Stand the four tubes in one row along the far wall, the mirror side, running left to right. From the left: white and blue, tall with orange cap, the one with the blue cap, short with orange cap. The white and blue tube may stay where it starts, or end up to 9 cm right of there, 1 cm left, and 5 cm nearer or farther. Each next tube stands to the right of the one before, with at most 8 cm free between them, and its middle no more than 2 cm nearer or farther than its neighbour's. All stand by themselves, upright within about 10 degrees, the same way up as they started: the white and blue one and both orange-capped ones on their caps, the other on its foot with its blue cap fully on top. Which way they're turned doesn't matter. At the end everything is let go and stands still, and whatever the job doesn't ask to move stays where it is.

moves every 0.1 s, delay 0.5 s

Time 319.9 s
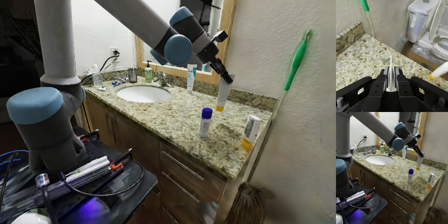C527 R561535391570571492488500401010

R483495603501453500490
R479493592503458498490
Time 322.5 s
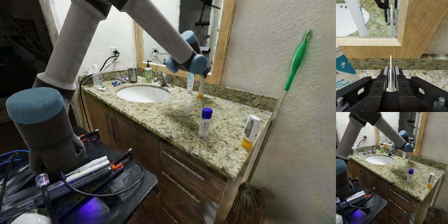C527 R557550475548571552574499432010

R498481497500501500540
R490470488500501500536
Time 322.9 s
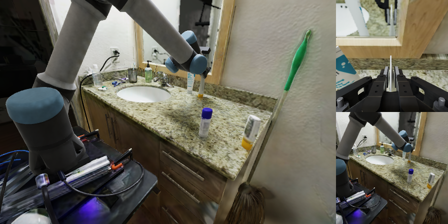C527 R557550476548571552574500432015

R478460475
R486474483
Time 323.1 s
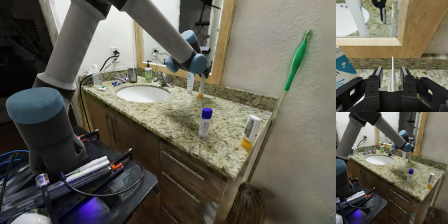C527 R557549475548571552574500432038

R495487493
R501498499
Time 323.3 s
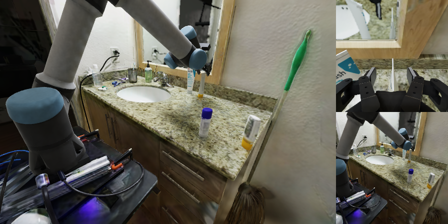C527 R555544473548571551573500432061

R501498499
R501498499
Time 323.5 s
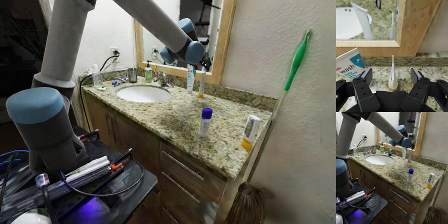C527 R551538469548571552573500432068

R501498499
R501498499
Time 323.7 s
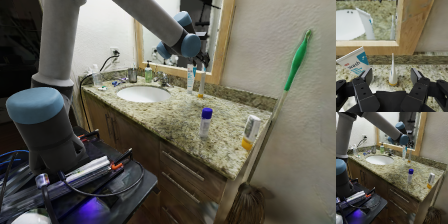C527 R548533466548571552573500432068

R500498500
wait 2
R501499491500502500500
R502501468499509501500
R502504435499518501500
R498507404499527502500
R490511381499534501500
R478514369499538501500
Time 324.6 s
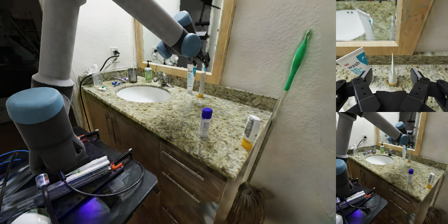C527 R548533466548571552573500432068

R465516366499540500500
R454518371500540499500
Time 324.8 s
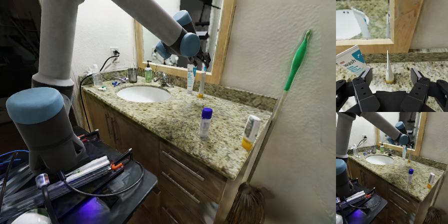C527 R549533459551571548569500427068

R448519385500538498500
R447519404500533498500
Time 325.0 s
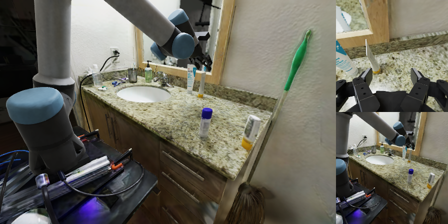C527 R548535441558572538555500416068

R454516428500525498500
R469511456500516499500
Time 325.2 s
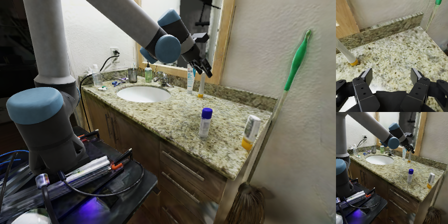C527 R544537416565573522533500405068

R486506481500507499500
R496502496
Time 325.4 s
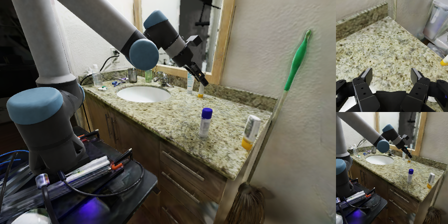C527 R535541393569572505508500400068

hold
R499502500
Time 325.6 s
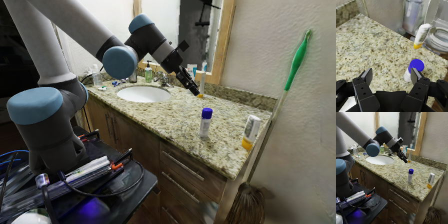C527 R526544376569571491488500401068

R499502500
R499502500
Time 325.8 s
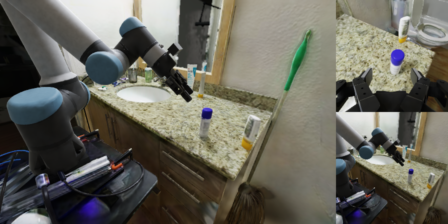C527 R521546369569571485479500402068

hold
hold
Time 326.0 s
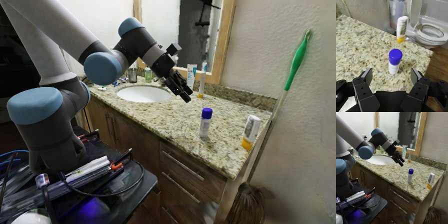C527 R520546369569570484478500402068

hold
R505505499
R517518496
R532535492
R540550489
R540556487
R531553487
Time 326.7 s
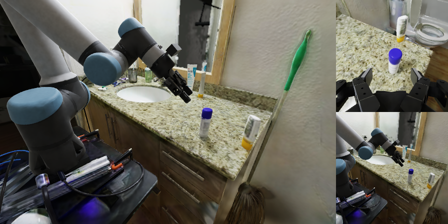C527 R520546369569571484478500403068

R520537490
R509517495
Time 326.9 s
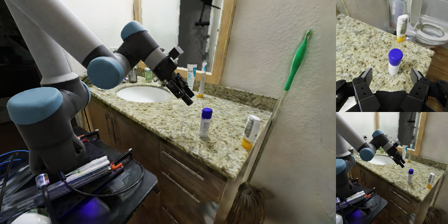C527 R523550368569571484478500403068

R504503498
R502499500
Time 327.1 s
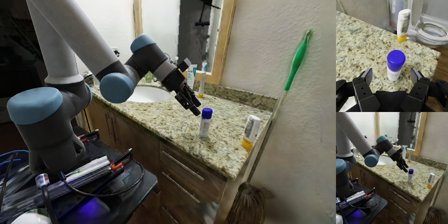C527 R531559366569571484478500403068

R502499500
R502499500
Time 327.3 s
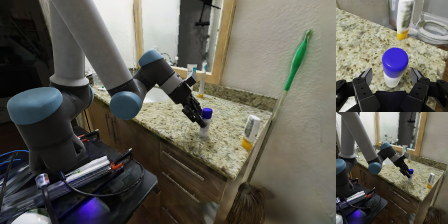C527 R536569363569571484478500403068

R502499499
hold
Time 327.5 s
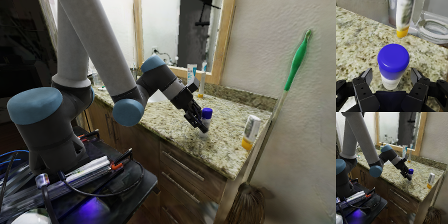C527 R537572363569571484478500403068

hold
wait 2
R500500500500500500460
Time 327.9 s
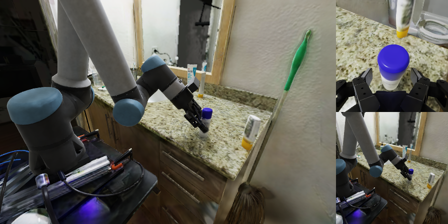C527 R537572363569571484478500403068

R500500500500500500460
R500500500500500500460
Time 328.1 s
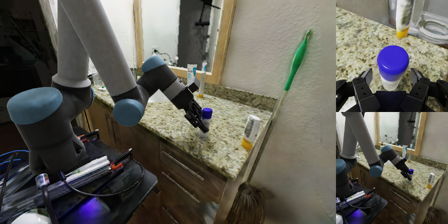C527 R537572363569571484478500403068

R500500500500500500460
R500500500500500500462
R500498500500500500467
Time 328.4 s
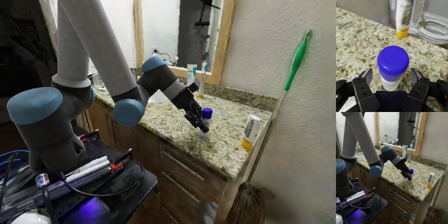C527 R537572363569571484478500402067

R500499501500500500467
R500498501500500500467
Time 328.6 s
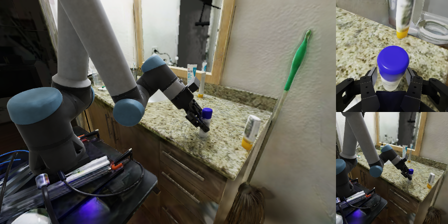C527 R537572363569571484478500402045

R500491502
R501482503
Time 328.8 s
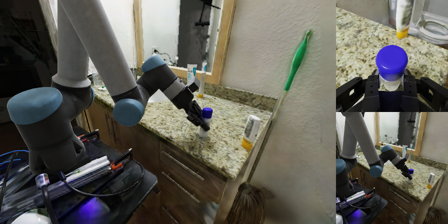C527 R537571363569571484478500402033

R503473510
R505471516
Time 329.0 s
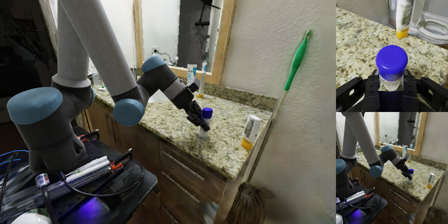C527 R537571363569571484478500402033

R506469520
R507469520
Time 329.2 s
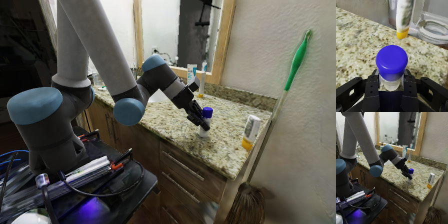C527 R538571363569571484478500403033

R504479513
R502490507
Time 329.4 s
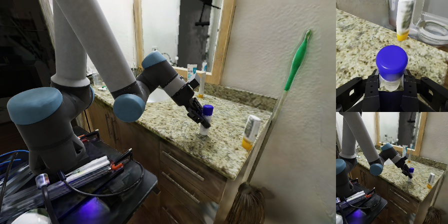C527 R538568363569571484478500403033

R499498501
hold
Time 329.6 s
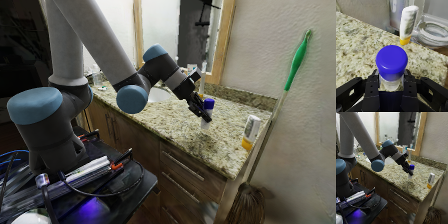C527 R539563366569571484478500403033

hold
hold
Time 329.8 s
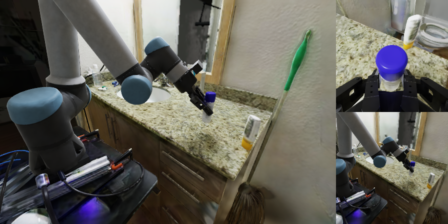C527 R540558370569571484478500403033

hold
hold
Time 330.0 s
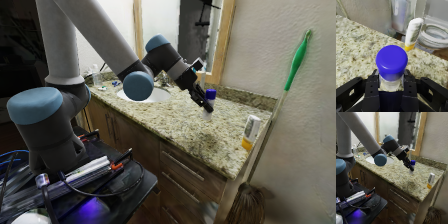C527 R540556370569571484478500403033

hold
R506501509500496501490
R522503532500486503490
R541505565500473504490
R554507596499460505490
R555507619500452503490
R549507631500448502490
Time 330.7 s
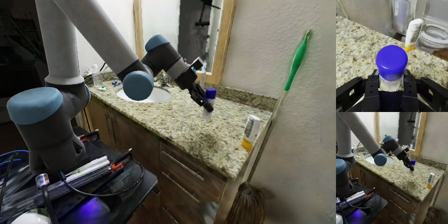C527 R540556371569571484478500402033

R536506632502449499490
R524504620502454497490
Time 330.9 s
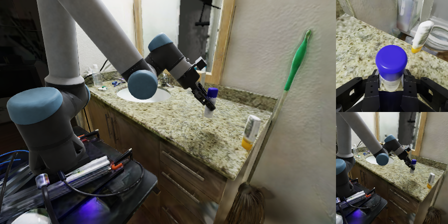C527 R545556377569572491488500401033

R511504596503463497490
R505503561502477498490
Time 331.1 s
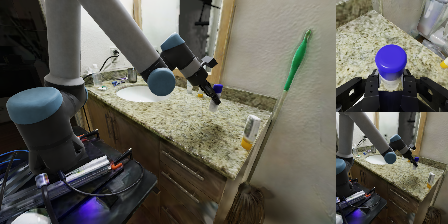C527 R555557396567574509514499401033

R501503528501489499490
R501502507
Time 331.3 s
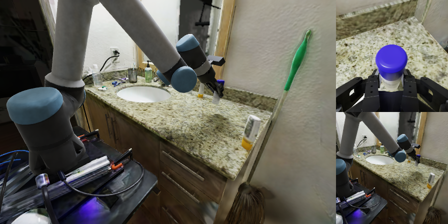C527 R564558420560574531546500411033

R500502501
R500502501
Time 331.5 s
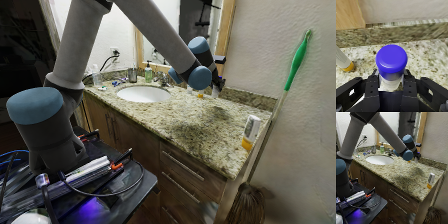C527 R568558441550572548569500428033

R500502501
R500502500
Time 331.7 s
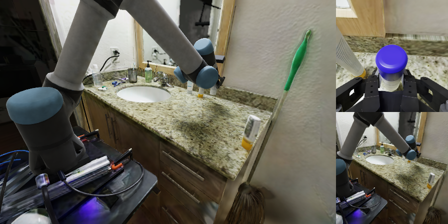C527 R568559451544571555578500438033

hold
hold
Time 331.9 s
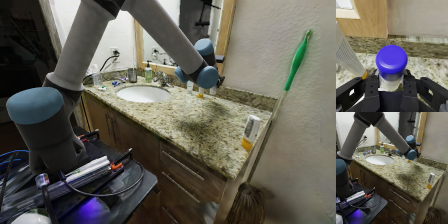C527 R568559452543571556579500439033

hold
hold
hold
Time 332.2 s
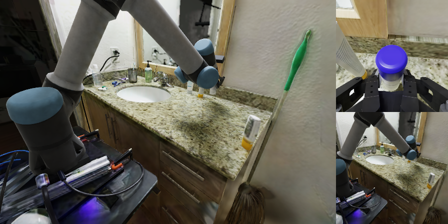C527 R568559452543571556579500439033

R507513508
R519536524
R522547531
R514531521
R503510506
R500500500
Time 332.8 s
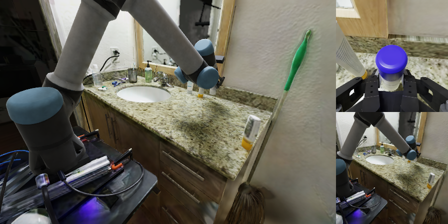C527 R568559453543571556579500439033

hold
hold
